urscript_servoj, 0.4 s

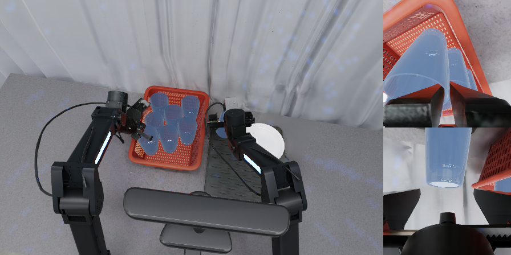R joints 19 131 88 12 10 1, 592 -83 144, 83 10 -54, -17 98 -7, 82. L joints 3 114 88 -41 16 29, 467 230 176, 36 -25 -90, 50 87 -4, 6. Camera 2 22 1048, 49 3 -87, 10 -100 2
servoj([0.3260, 2.2810, 1.5356, 0.2051, 0.1806, 0.0243]) # right
rq_move(5) # right
servoj([0.0509, 1.9873, 1.5442, -0.7200, 0.2770, 0.5064]) # left
rq_move(236) # left

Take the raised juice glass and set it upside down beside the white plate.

servoj([0.3070, 2.1918, 1.4712, 0.1801, 0.0973, 0.1066]) # right
rq_move(0) # right
servoj([0.0491, 1.9483, 1.7184, -0.9341, 0.2764, 0.5046]) # left
rq_move(255) # left
